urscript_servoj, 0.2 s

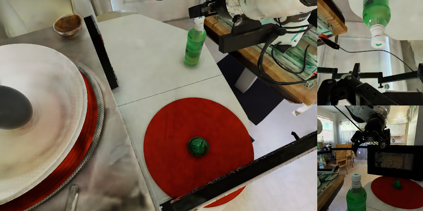R joints -18 -15 23 -149 -36 109 135, 335 -124 285, -26 -66 -71, 92 -38 1, 83. Camera 768 160 696, -28 -33 -90, -75 66 0
servoj([-0.3218, -0.2686, 0.4018, -2.5946, -0.6268, 1.8969, 2.3595])
rq_move(0)

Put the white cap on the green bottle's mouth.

servoj([-0.3120, -0.2829, 0.4018, -2.5921, -0.5887, 1.8744, 2.3394])
